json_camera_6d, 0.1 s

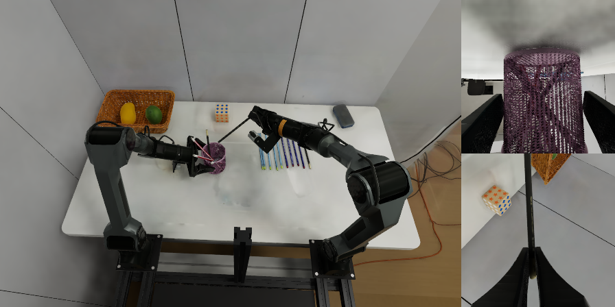R 74 -123 899, -64 -34 69, -59 -37 -72, 6. L -78 20 1009, 87 16 46, -13 -83 55, 84. Camera 916, -1 -53 -85
{"right": {"position": [0.074, -0.123, 0.899], "rotation": [-0.501, 0.865, -0.032, -0.585, -0.366, -0.724], "gripper": 0.006}, "left": {"position": [-0.078, 0.020, 1.009], "rotation": [-0.473, 0.536, 0.699, -0.134, -0.828, 0.545], "gripper": 0.084}}

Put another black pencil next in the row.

{"right": {"position": [0.128, -0.114, 0.913], "rotation": [-0.783, 0.590, -0.197, -0.366, -0.693, -0.621], "gripper": 0.000}, "left": {"position": [-0.078, 0.020, 1.009], "rotation": [-0.472, 0.536, 0.700, -0.132, -0.828, 0.545], "gripper": 0.078}}
